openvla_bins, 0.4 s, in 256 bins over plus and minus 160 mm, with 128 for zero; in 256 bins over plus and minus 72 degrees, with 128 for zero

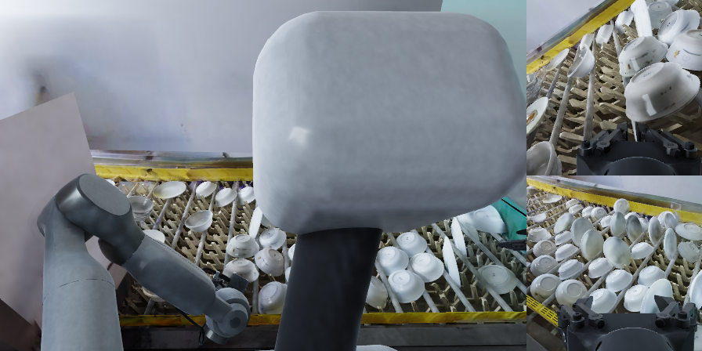R 588 150 754, -42 24 88, 85 -24 47, 89. L -123 322 958, -17 6 98, 86 50 11, 14. Camera 727, 0 -90 -43

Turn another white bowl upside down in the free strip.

128 128 128 128 128 128 255 122 86 129 128 126 126 91
